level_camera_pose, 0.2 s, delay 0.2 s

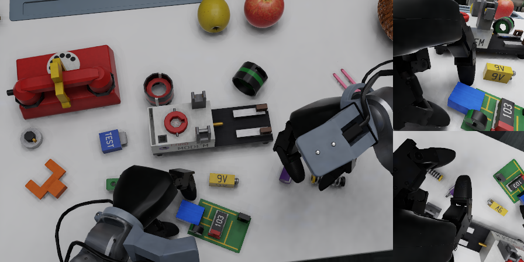R 161 659 165, 5 72 -69, -77 46 43, 25, tips 4 67 127, 3 99 122, -41 42 60. L -22 761 139, 41 91 -8, -49 14 -86, 44, tips 3 -58 120, -1 -115 127, -40 -49 61. Camera 776, 0 94 34, 100 0 0
R540665291505572431423546543025t500500500i500500500m500500500 L495690285541591492451514414044t500500500i500500500m500500500

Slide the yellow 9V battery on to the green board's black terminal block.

R540665291505572431423546543031t500501500 L495690285541591492451514414014t502493499i502506499
